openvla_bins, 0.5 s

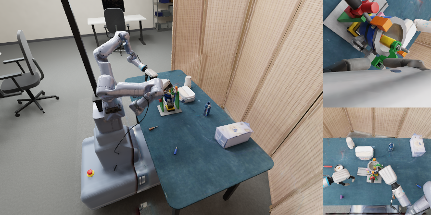R 45 -129 1124, 32 32 89, 35 -91 20, 19, tips -7 110 107, -24 130 133, -28 82 82, -48 88 81, -64 89 70. L -107 -194 1321, -19 95 25, 82 30 -49, 25, tips -17 107 106, -2 129 134, 8 89 66, 27 85 67, 45 85 61. Camera 873, -1 -76 -65

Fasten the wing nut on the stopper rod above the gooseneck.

110 162 122 111 126 82 75 128 128 129 128 129 128 128 128 128 128 128 128 128 128 128 89 140 165 146 168 149 65 128 128 128 128 128 128 128 128 128 128 128 128 128 128 128
